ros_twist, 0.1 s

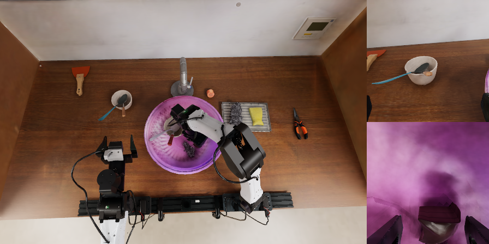R 273 -64 32, -7 -24 -97, -67 -70 22, 52. L 247 258 180, 99 6 -12, 5 -99 -9, 94. Camera 28 25 915, 36 -2 -93, -3 -100 1

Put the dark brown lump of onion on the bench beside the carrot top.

right_twist: {linear: {x: 0.002, y: 0.006, z: 0.003}, angular: {x: -0.01, y: -0.04, z: 0.00}}
right_gripper: {position: 0.047}
left_twist: {linear: {x: 0.000, y: 0.000, z: 0.000}, angular: {x: 0.00, y: 0.00, z: 0.00}}
left_gripper: {position: 0.094}
